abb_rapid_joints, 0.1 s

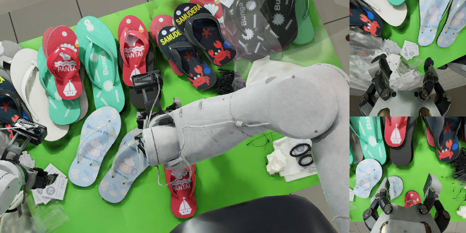R joints 16 -95 -47 -92 103 41 -29, 406 19 93, 45 2 -89, -3 -100 -4, 95. L joints 65 -18 -53 -113 23 -4 -69, 337 339 139, 14 -10 -99, -60 -80 0, 88. Camera 217 28 1181, 15 -4 -99, -26 -96 0
T_ROB_R: MoveAbsJ [16.2,-95.1,-47.3,-92.2,102.7,41.3,-29.5], vmax, fine, tool0;
T_ROB_R: g_MoveTo 95.3;
T_ROB_L: MoveAbsJ [65.0,-17.5,-53.1,-113.4,23.0,-3.9,-68.6], vmax, fine, tool0;
T_ROB_L: g_MoveTo 88.2;

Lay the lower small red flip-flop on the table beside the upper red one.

T_ROB_R: MoveAbsJ [17.1,-97.5,-50.6,-82.8,96.6,38.5,-21.4], vmax, fine, tool0;
T_ROB_R: g_MoveTo 95.6;
T_ROB_L: g_MoveTo 88.9;
